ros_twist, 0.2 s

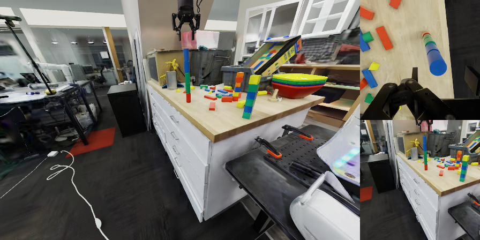R 624 208 341, 0 0 -100, 17 99 0, 66. Camera -9 538 250, 82 -34 -47, -41 -91 -6

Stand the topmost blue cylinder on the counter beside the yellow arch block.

twist: {linear: {x: 0.008, y: -0.003, z: -0.097}, angular: {x: 0.00, y: 0.01, z: 0.00}}
gripper: {position: 0.067}
